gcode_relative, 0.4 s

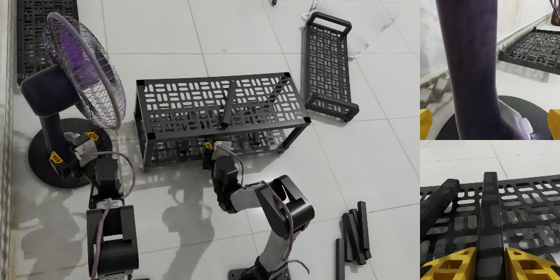R 436 -106 83, 96 -3 -27, -3 -100 0, 22. L 395 342 160, 79 61 -9, 61 -79 0, 94. Camera -112 217 1093, 47 -26 -84, -13 -96 23

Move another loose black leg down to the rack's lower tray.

T1 G91 G1 X10.6 Y0.0 Z-4.4 A0.0 B0.0 C0.0 S0.0
T2 G91 G1 X0.0 Y0.0 Z0.0 A0.0 B0.0 C0.0 S93.7
